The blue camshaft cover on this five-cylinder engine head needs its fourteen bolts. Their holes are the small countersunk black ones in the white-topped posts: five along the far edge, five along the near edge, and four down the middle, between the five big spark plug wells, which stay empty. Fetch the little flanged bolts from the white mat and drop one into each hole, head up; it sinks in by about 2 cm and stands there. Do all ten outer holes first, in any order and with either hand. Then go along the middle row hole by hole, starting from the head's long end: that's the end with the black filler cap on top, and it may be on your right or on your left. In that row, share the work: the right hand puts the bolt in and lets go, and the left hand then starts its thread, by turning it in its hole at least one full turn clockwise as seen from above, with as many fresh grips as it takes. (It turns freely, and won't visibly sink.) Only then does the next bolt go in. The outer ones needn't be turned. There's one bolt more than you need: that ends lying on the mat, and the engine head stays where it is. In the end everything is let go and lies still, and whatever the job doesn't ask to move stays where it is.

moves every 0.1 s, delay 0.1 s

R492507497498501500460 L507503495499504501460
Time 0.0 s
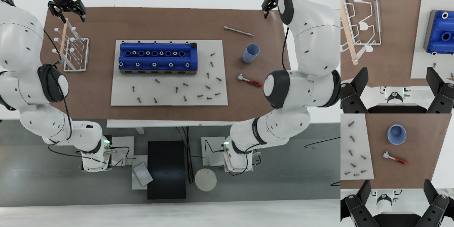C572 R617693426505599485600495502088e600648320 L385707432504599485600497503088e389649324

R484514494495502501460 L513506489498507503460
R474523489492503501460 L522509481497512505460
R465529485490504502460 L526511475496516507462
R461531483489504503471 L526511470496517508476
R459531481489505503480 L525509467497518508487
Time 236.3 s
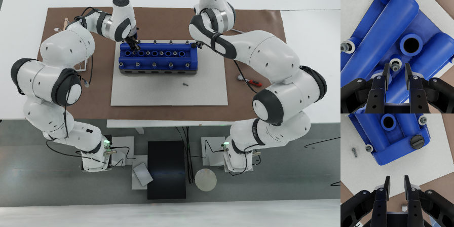C572 R540736421501600500545500589027e589647313 L446761430499600500438499578027e399652330

R506503494500496502500 L500503497
R505503495500496502500 L500503497
R504503495500496502500 L500503497
R504503495500496502500 L500503497
R502503496500496502500 L500502498
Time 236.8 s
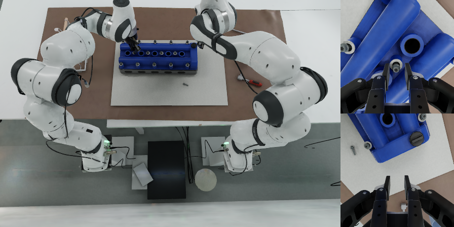C572 R541736421502600500545499589027e589647312 L446762430499600500437499578027e399652330

R499502497500497503500 L500500498
R497501499
R497501501
R498500502
R498500502
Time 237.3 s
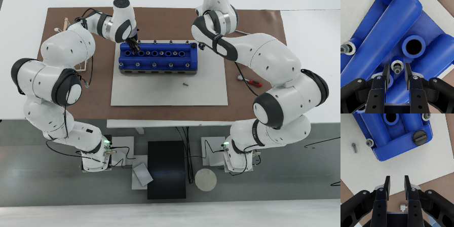C572 R542737419500600500542500591027e589647310 L447763430498600500437499578027e399652330

hold
hold
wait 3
L499499500500500500473
L499499500500500500473
L499499500500500500474
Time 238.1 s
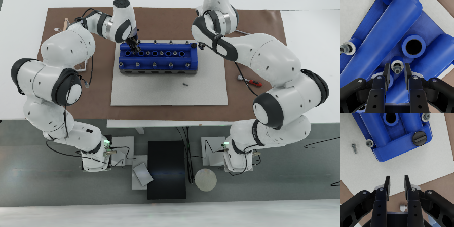C572 R542737420500600500542500591027e589647310 L447763430498600500437499578019e399652330

L499499500500500500487
L499499500500500500487
L499499500500500500487
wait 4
L499499499500512500490
L499500499500524500490
L499500499499547500490
L500500499499563500490
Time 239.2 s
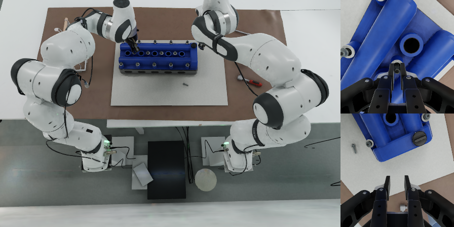C572 R542737420500600500542500591027e589647310 L447762430498600500448499586012e399652329

L500501499499571500490
L500501500499555500490
L500501500499558500490
L499501500499562500490
L499501500500551499490
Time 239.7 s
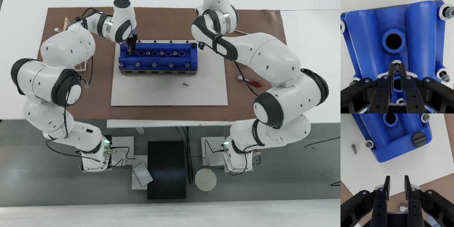C572 R542737420499600500542500591027e589647311 L447762429498600499522501598012e399652329

L499501501500555499490
L499501501500560499490
L499501501500550499490
L500501501500555499490
L500500501500560499490
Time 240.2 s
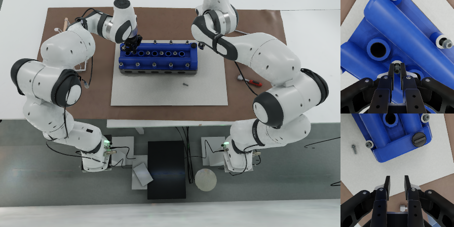C572 R542737420499600500542501591027e589647311 L446762429498600499576502565012e399652329

L500500501500549499490
L500500501500555499490
L500500502500560499490
L500500502500550499490
L501500502500555499490
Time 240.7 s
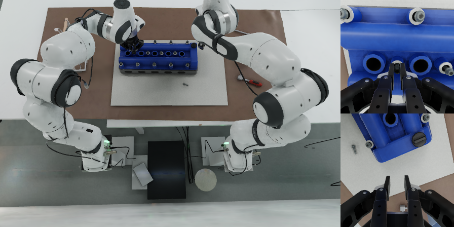C572 R542737420499600500542501591027e589647311 L446762429498600499600502502012e399652329

L501500502500560498490
L501501502500550498490
L501500501500555498490
L502500501500559498490
L502500501500549498490
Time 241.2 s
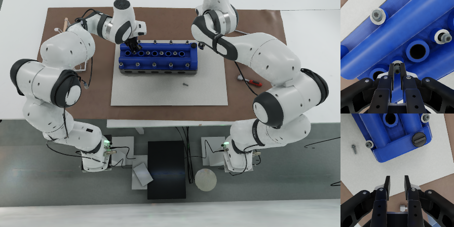C572 R542737420499600500542501591027e589647311 L445762429497600499579502438012e399652329

L502500501499555497490
L502500501499559497490
L502500501499550497490
L502500500498555497490
L502500500498560497490
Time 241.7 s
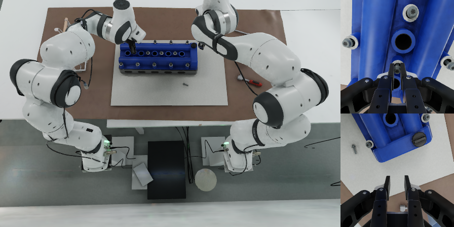C572 R542737420499600500542501591027e589647311 L445762430496600500513500401012e399651328

L502500500498549497490
L502500500498554497490
L502500500498559497490
L502500499498549497490
L502500499497554497490
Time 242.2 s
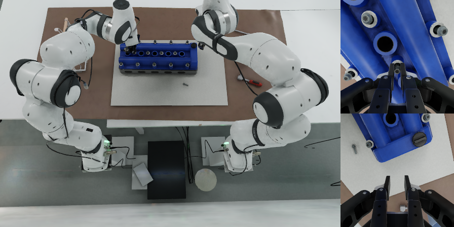C572 R542737420499600500542501591027e589647311 L445762430496600501445499416012e399651328

L502499499497559498490
L502499499497549498490
L502499499497554498490
L502499499497550498490
L502499499497549498490
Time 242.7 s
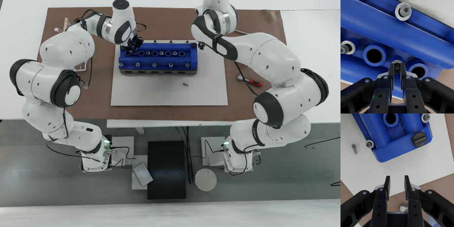C572 R542737420499600500542501591027e589647311 L446762430497600501405498469012e399651328

L501499499497533498490
L501499499497518499490
L501496499497509499524
L501493499497505499524
L501493499498480498524
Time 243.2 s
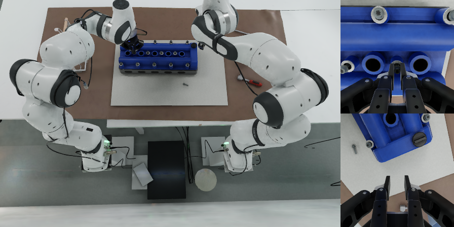C572 R542737420499600500542501591027e589647311 L446762430497600501400497501017e399651328

L501494499499455498515
L502496498499438498500
L503498497499450498500
L503499497499446498500
L503499497499441497500
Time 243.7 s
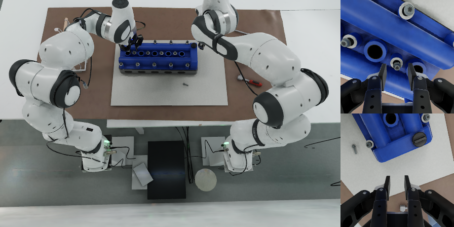C572 R542737420499600500542501591027e589647311 L445761430497600501413498450036e399651328

L504499497499452497500
L504499497499447497500
L504499497500442497500
L505499497500452497500
L506500497500446497500
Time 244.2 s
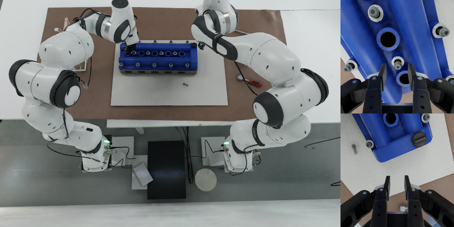C572 R542737420499600500542501591027e589647311 L444761430496600501460499408036e399651328

L505500497500442497500
L505500498500452497500
L505500498501446497500
L504503498500462498491
L504506498500475498491
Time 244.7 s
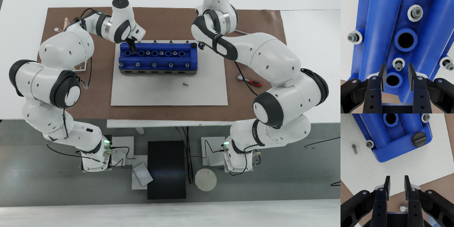C572 R542737420499600500542501591027e589647311 L445761430497600500532501405036e399651328

L503506498500489498491
L503506499500495498500
L503505499500498498500
L504504499
L504503499
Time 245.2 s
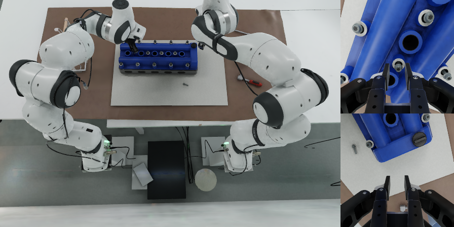C572 R542737420499600500542501591027e589647311 L445761429497600500545501411027e399651328

L504503499
L504502499
L504502499
L503501500
hold
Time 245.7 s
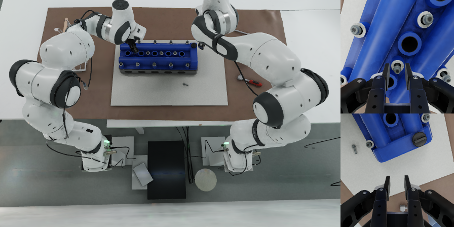C572 R542737420499600500542501591027e589647311 L445762429498600500546501411027e399651328

hold
hold
hold
L500500501499500500473
L500500501499500500472
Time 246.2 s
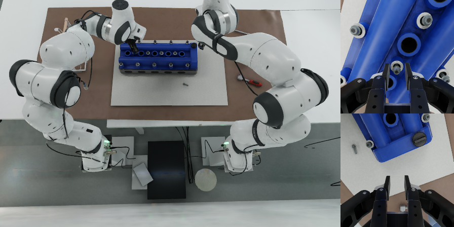C572 R542737420499600500542501591027e589647311 L446762429498600500546501411026e399651328

L500500501499500500474
L500500501499500500488
L500500501500500500488
L500500501500500500488
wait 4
L500500500499512500490
L500500500499524500490
L500500500499546500490
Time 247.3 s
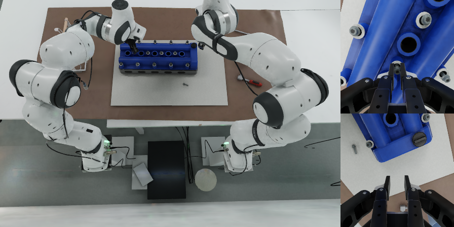C572 R542737420499600500542501591027e589647311 L446762429499600500541500409012e399651328

L500500500499559500490
L500500500499549500490
L500500500498554500490
L500500500498559500490
L500500500498549500490
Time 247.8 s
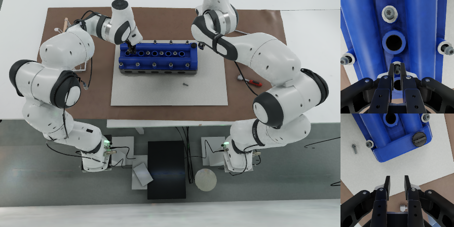C572 R542737420499600500542501591027e589647311 L446762429498600500478500402012e399651328

L499500500498554500490
L499501500498559500490
L499501501498548500490
L500501501498554500490
L500501501498562500490
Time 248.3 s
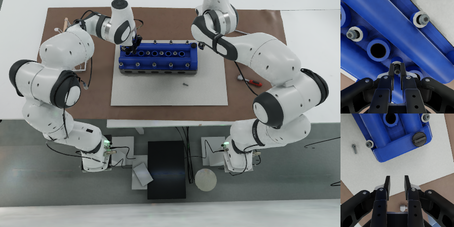C572 R542737420500600500542500591027e589647311 L446762429499600500421499439012e399651328

L500501500498561500490
L500501500498554500490
L500501500498535500490
L501501500499519500490
L501500500499509501525
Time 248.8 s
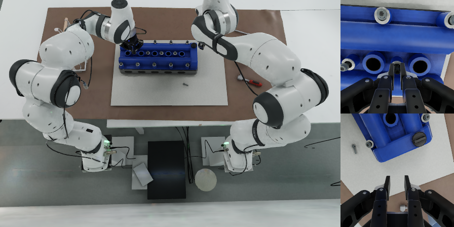C572 R542737420500600500542500591027e589647311 L446762430499600500400499498012e399651328

L501499500499505501525
L500494500499503501525
L500489500499503501516
L498482500499499501500
L497477499499494501500
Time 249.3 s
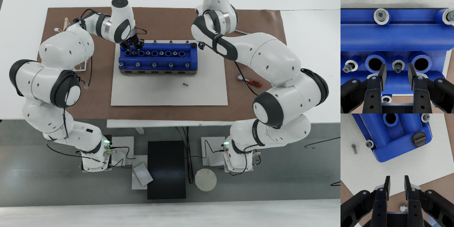C572 R542737420500600500542500591027e589647311 L447761430499600500400499502037e399651328

L489468493499486501500
L483460487500479500500
L473458478500475500500
L464459472501474501500
L458466466501473501500
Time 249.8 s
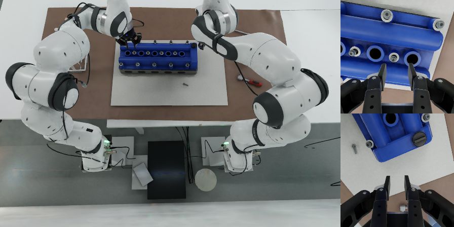C572 R542737420500600500542501591027e589647311 L443750429499600499401499483037e398650324

L456474462501473501500
L466485467501480501500
L465489466501480501500
L464491466500478501500
L470493470500482501500
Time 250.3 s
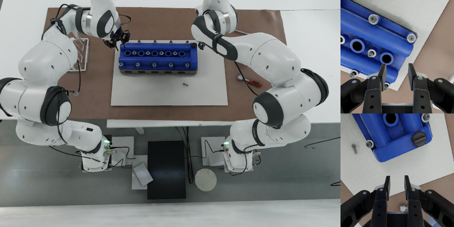C572 R542737420500600500542501591027e589647311 L431741421499600499410499456037e394647310

L469492471501482501500
L472493472501482501500
L474494473501483501500
L476495475501485501500e503502466
L479495477501487501500e504502468
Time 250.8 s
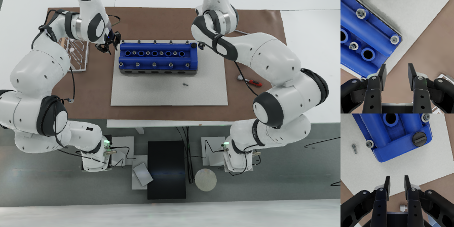C572 R542737420500600500542501591027e589647311 L421739415499600499421499438037e393647302

L481496478501488501500
L485497481500490501500
L488498482500492501500
L489498483500493501500
L489498484501493502500
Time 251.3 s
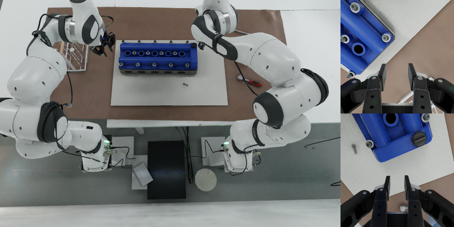C572 R542737420500600500542501591027e589647311 L417738412500600499429499430037e393647296

L489498484501494502500
L489498484501495502500
L490498485501497501500
L491498486501497501500
L492499487
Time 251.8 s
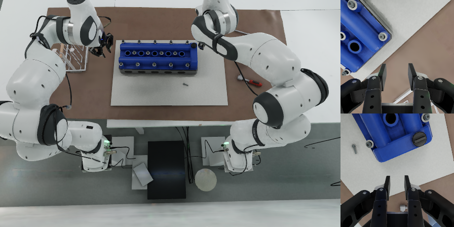C572 R542737420500600500542501591027e589647311 L415737410500600499431499427037e393647294

L493499488
L494499489
L495499489
L495499489
L495499490
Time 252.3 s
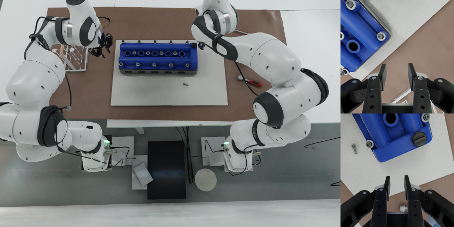C572 R542737420500600500542501591027e589647311 L414737409500600499432499427037e393647293

L497499492
L499499496
hold
hold
L501501502
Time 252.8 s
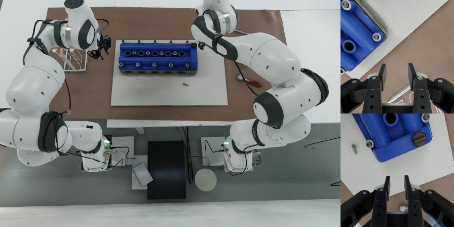C572 R542737420500600500542501591027e589647311 L413737407499600500433500426037e393648289

L501501503
L500501503
L501501503
L501501503
L501501502
L501501503
L501501503
L501501503
L501501503
L501500503
L501500503
L501499502
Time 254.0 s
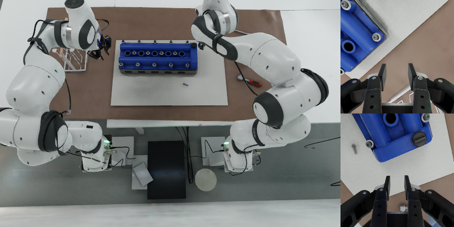C572 R542737420500600500542501591027e589647311 L413737407499600500433499426037e393648290

hold
hold
hold
hold
hold
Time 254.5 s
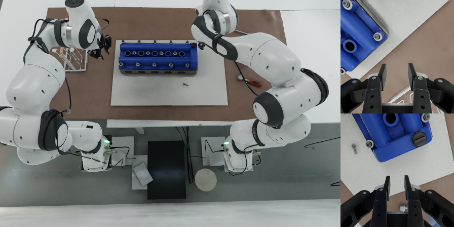C572 R542737420500600500542501591027e589647311 L413737408499600500433499426037e393648290

done
